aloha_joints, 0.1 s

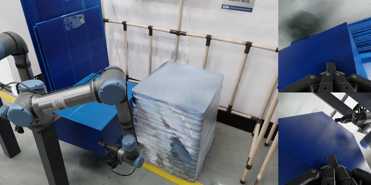R joints -141 -165 -94 -91 130 59, 220 -513 414, 2 99 -13, -60 11 79, 0. L joints -162 -152 -117 -152 -122 -45, 139 -71 386, 64 -21 -74, 32 95 1, 0. Camera -507 -1305 1463, 70 48 -54, 57 -82 1
[-2.823, -2.649, -2.049, -2.658, -2.133, -0.789, 0.00, -2.461, -2.881, -1.646, -1.586, 2.265, 1.025, 0.00]

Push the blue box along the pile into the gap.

[-2.788, -2.628, -2.059, -2.658, -2.118, -0.777, 0.00, -2.447, -2.870, -1.650, -1.584, 2.286, 1.009, 0.00]
